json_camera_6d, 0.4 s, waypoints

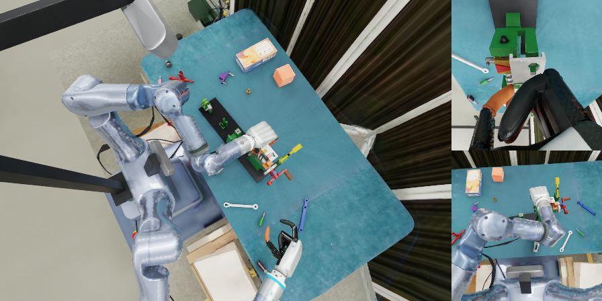R 157 239 714, -41 -89 21, 91 -40 10, 40, tips -39 91 119, -59 124 141, -43 77 79, -57 76 66, -73 78 56. L 154 -10 879, 31 58 76, 79 -60 12, 35, tips 14 92 122, 35 128 142, 30 83 80, 44 81 69, 59 84 56. Camera 1051, 0 -24 -97
{"right": {"position": [0.157, 0.239, 0.714], "rotation": [0.001, -0.232, -0.973, 0.913, -0.397, 0.096], "gripper": 0.040, "thumb": [-0.039, 0.091, 0.119], "index": [-0.059, 0.124, 0.141], "middle": [-0.043, 0.077, 0.079], "ring": [-0.057, 0.076, 0.066], "little": [-0.073, 0.078, 0.056]}, "left": {"position": [0.154, -0.010, 0.879], "rotation": [-0.522, -0.559, 0.644, 0.793, -0.597, 0.125], "gripper": 0.035, "thumb": [0.014, 0.092, 0.122], "index": [0.035, 0.128, 0.142], "middle": [0.030, 0.083, 0.080], "ring": [0.044, 0.081, 0.069], "little": [0.059, 0.084, 0.056]}}

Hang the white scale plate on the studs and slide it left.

{"right": {"position": [0.157, 0.239, 0.714], "rotation": [-0.001, -0.233, -0.973, 0.913, -0.397, 0.094], "gripper": 0.042, "thumb": [-0.039, 0.091, 0.118], "index": [-0.059, 0.123, 0.141], "middle": [-0.043, 0.077, 0.079], "ring": [-0.057, 0.076, 0.066], "little": [-0.073, 0.078, 0.056]}, "left": {"position": [0.152, -0.011, 0.878], "rotation": [-0.525, -0.559, 0.642, 0.793, -0.596, 0.129], "gripper": 0.000, "thumb": [0.014, 0.092, 0.122], "index": [0.035, 0.128, 0.142], "middle": [0.030, 0.083, 0.080], "ring": [0.044, 0.081, 0.069], "little": [0.059, 0.084, 0.056]}}
